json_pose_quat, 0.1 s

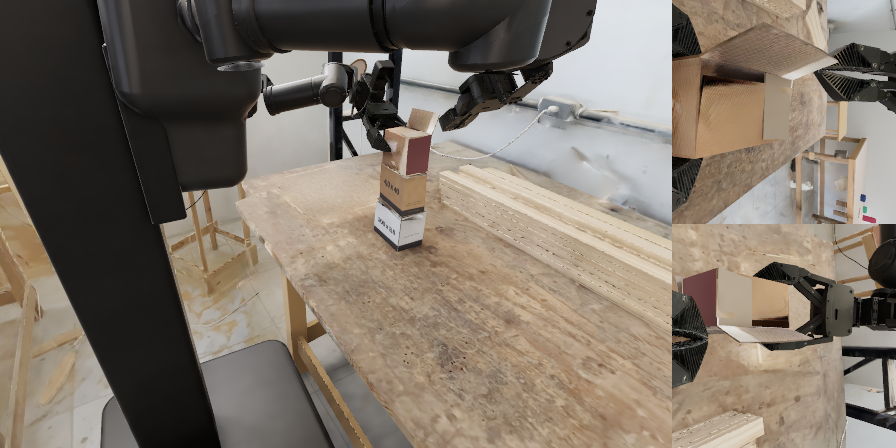R 462 -101 322, 4 72 -69, 100 -4 1, 0. L 420 -4 245, -7 -93 -37, -100 6 5, 64. Camera -114 -754 576, 37 78 -51, 90 -43 0
{"right": {"position": [0.462, -0.101, 0.322], "rotation": [0.268, -0.663, -0.637, -0.288], "gripper": 0.000}, "left": {"position": [0.420, -0.004, 0.245], "rotation": [0.423, 0.579, -0.592, 0.369], "gripper": 0.064}}

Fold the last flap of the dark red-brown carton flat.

{"right": {"position": [0.486, -0.096, 0.311], "rotation": [0.269, -0.663, -0.637, -0.286]}, "left": {"gripper": 0.057}}
